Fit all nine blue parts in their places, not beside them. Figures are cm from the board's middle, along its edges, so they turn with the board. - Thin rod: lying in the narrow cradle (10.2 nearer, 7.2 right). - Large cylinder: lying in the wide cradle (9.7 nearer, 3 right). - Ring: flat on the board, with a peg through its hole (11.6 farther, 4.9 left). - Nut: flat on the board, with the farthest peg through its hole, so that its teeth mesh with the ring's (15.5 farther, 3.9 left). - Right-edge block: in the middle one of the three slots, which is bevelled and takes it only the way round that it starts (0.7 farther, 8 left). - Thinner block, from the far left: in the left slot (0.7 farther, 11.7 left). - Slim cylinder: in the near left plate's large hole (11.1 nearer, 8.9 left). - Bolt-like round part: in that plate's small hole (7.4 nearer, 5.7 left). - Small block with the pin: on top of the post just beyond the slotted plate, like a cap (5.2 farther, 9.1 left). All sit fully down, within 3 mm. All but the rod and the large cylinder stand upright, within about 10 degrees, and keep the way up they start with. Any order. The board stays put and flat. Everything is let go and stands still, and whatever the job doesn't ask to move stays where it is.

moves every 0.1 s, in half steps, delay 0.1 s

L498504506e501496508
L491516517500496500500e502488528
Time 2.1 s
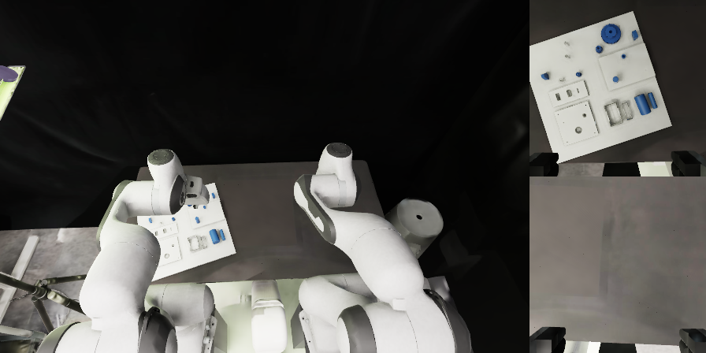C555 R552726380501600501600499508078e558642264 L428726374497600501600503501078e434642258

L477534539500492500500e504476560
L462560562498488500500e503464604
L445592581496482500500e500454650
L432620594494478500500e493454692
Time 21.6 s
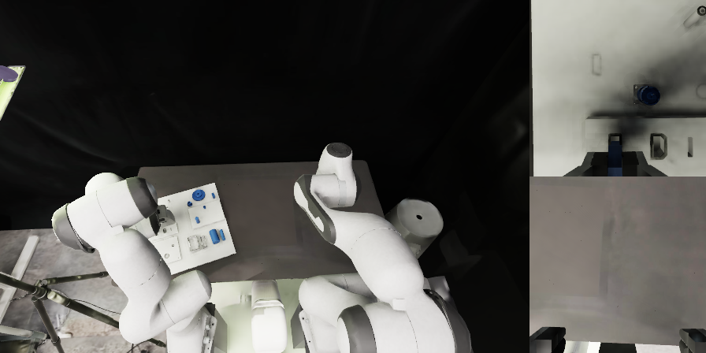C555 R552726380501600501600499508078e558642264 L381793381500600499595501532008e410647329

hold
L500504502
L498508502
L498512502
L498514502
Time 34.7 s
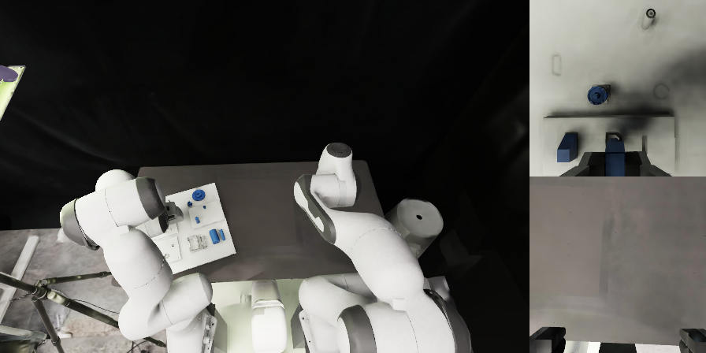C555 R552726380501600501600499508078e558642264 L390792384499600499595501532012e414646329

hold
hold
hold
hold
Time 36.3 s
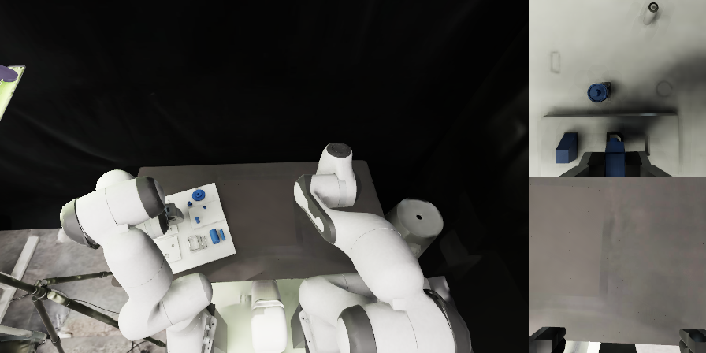C555 R552726380501600501600499508078e558642264 L390793383499600500595501531012e414647330

L498514502
L498512504
L498508504
L498508504
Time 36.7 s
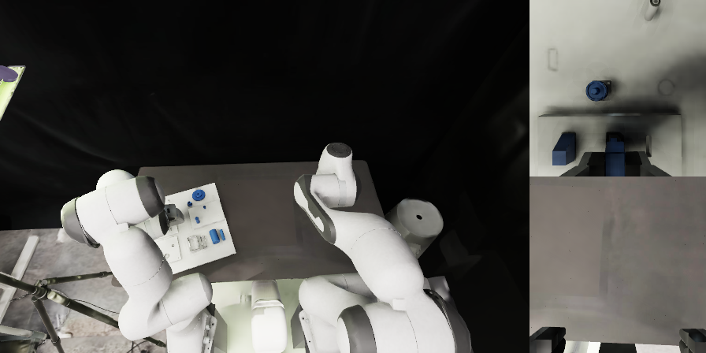C555 R552726380501600501600499508078e558642264 L390794383499600500595501532012e413647331

L498508504
L498508504
L498508504
L498508504
L498508504
L498508504
L498508504
L500508504
L500508502
L500506502
hold
L500494502
L500490500
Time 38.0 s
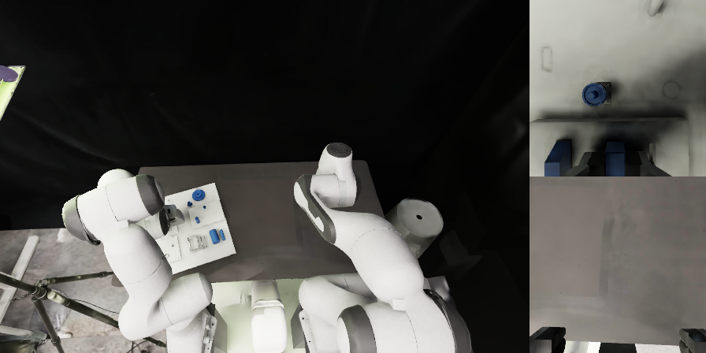C555 R552726380501600501600499508078e558642264 L390797383499600499595501532012e413649333

L500488500
L500488500
L500488500502500500514
L500488500502500500511
L500490500500500500509
L502492496
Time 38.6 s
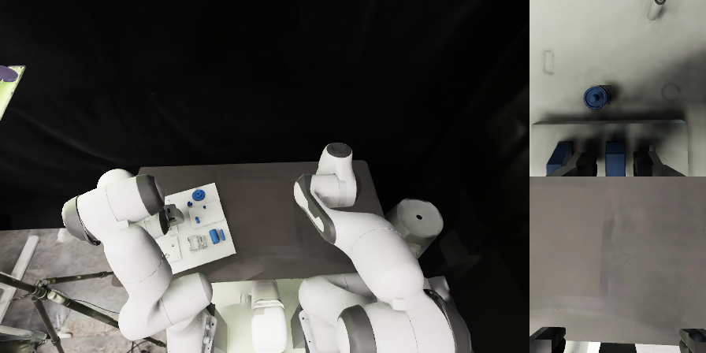C555 R552726380501600501600499508078e558642264 L390796384499600500595501532024e413649333

L504498494
L505500490
L505502490
L505502492
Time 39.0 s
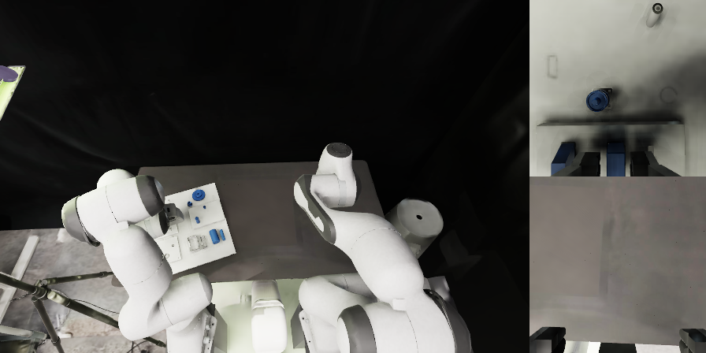C555 R552726380501600501600499508078e558642264 L390795384499600501595501532021e413648332

L502490496
L502480498
L504460504
L507444509
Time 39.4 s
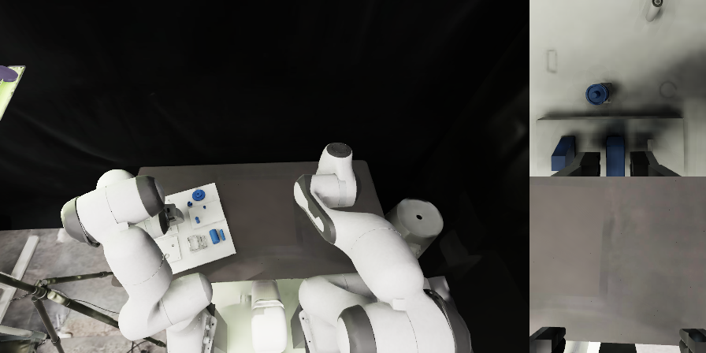C555 R552726380501600501600499508078e558642264 L390794383499600499595501532021e414647331

L524450534
L542464557
L570480593
L588496624
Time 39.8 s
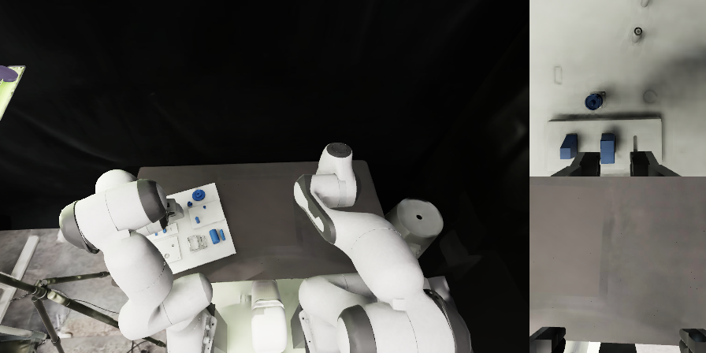C555 R552726380501600501600499508078e558642264 L392787387499600500595501530021e417644327

L601506647500496500530
L602514659500496500530
L597524663498494500517
L593530663496494500500
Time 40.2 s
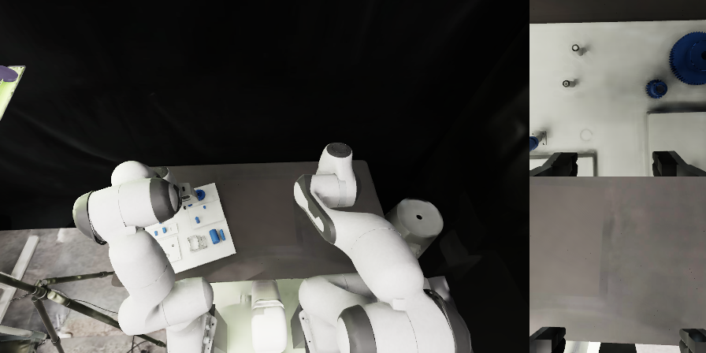C555 R552726380501600501600499508078e558642264 L407784405499600501596500530052e422646332

L579546646496494500500
L568558631
L544564595
L524562568
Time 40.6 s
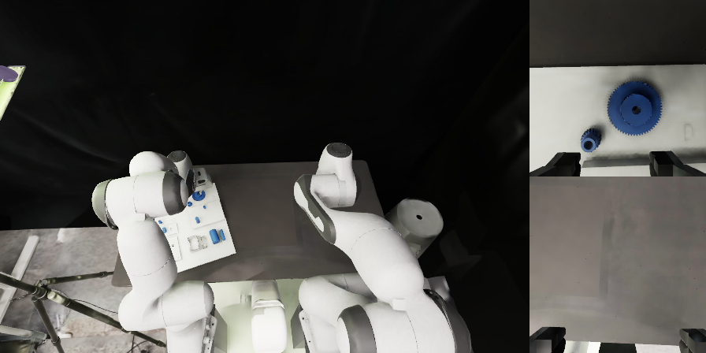C555 R552726380501600501600499508078e558642264 L420785423500600501595499530048e425652341

L509550543
L500536528
L499524522
L499518518
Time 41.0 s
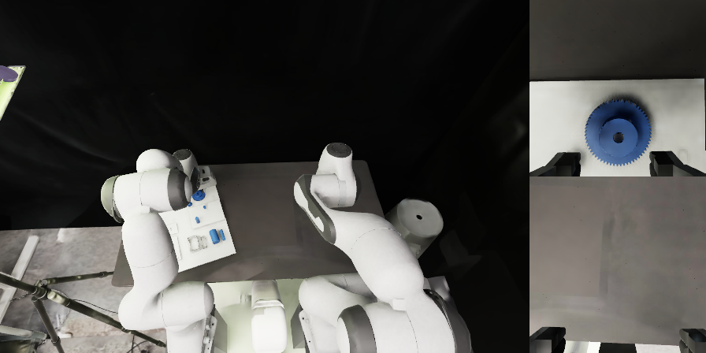C555 R552726380501600501600499508078e558642264 L422790428501600500595499531048e426657347

L499516516
L499512510
L500508506
L502504502
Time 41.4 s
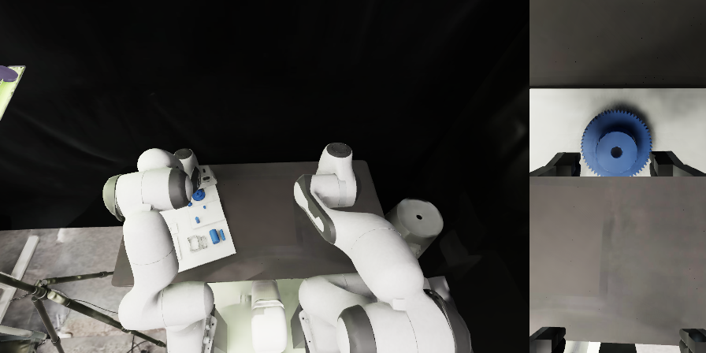C555 R552726380501600501600499508078e558642264 L422792430500600500595500532048e425659349

hold
L500496498
L498496496
L498496496
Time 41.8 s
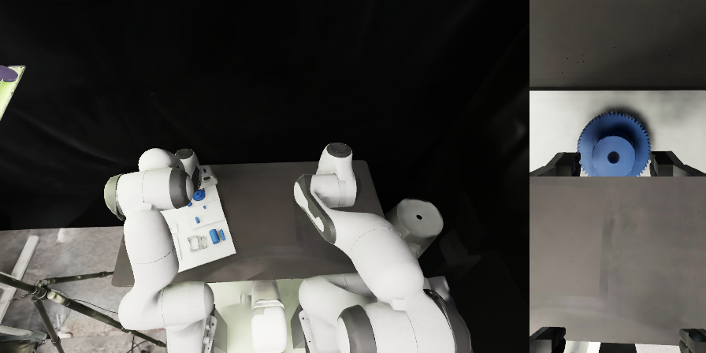C555 R552726380501600501600499508078e558642264 L422793431500600499595500532048e425659350

L498496496
L498496496
L500496496
L500496496
L500496496
L500510496
L500522496
L500526496
L500526498
L502524500
L502520504
L502518506
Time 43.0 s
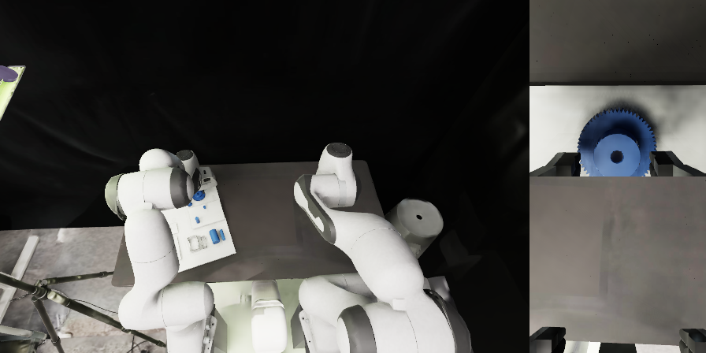C555 R552726380501600501600499508078e558642264 L422795429500600498595501532048e426660350

L500516506
L499514508
L499514508
L499514508
L499512508
L499510508504500500495
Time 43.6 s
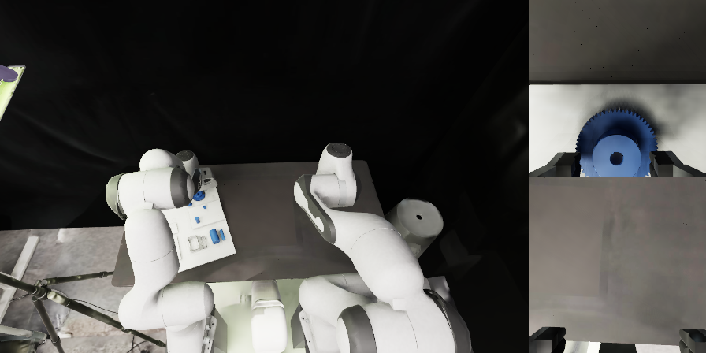C555 R552726380501600501600499508078e558642264 L422796429500600498595501532048e426661351

L500506506502500500495
L500502504502500500491
L500498504502500500491
L500498502500500500491
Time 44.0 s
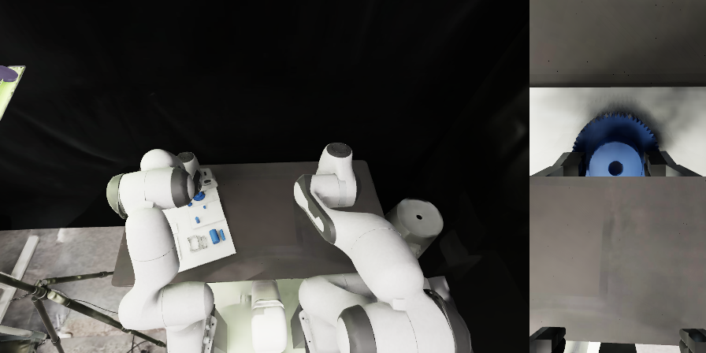C555 R552726380501600501600499508078e558642264 L422797430500600500595501532037e425661352

L500498500500500500491
L500498500500500500495
L500498498500500500495
L500500498500500500495
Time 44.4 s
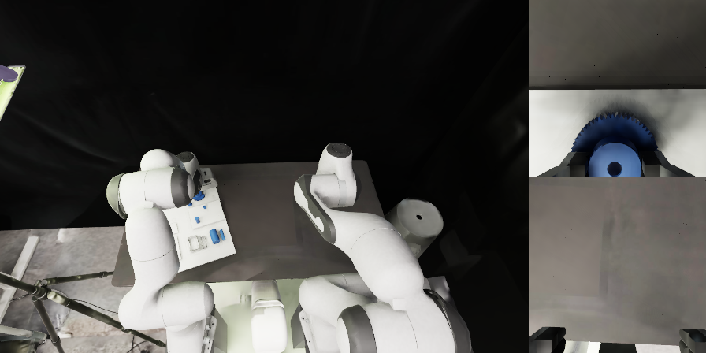C555 R552726380501600501600499508078e558642264 L422797430500600500595500532033e425661352

L500502498500500500506
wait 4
L500492498
L500482500
L494452496
L490424493
L462418475
L435422454
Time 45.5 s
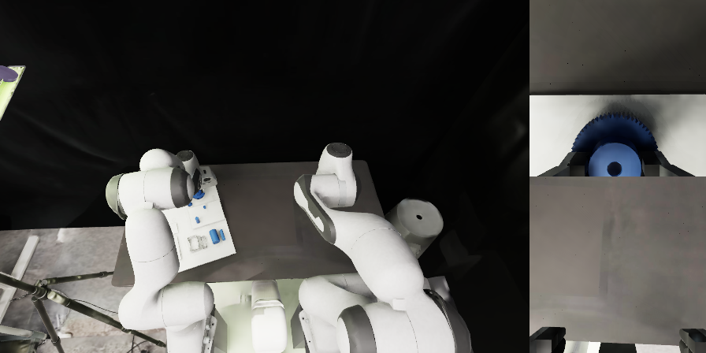C555 R552726380501600501600499508078e558642264 L421794432499600502595500532033e425660350

L395444423
L366464401494502498500
L357478394494504498500
L363484397496504496500
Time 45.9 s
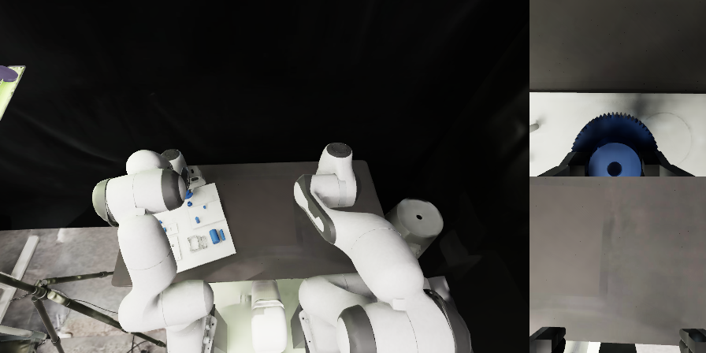C555 R552726380501600501600499508078e558642264 L406788425498600501594502533033e421655344

L399492417
L432500437
L471508460
L496514476
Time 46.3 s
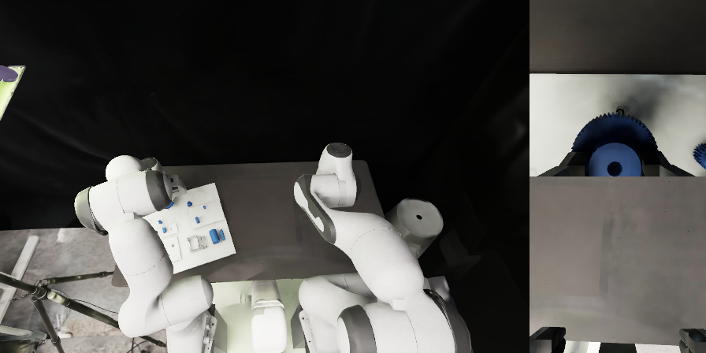C555 R552726380501600501600499508078e558642264 L388788414498600499594502533033e414653340

L507512486
L507510492
L506508494
L506504494
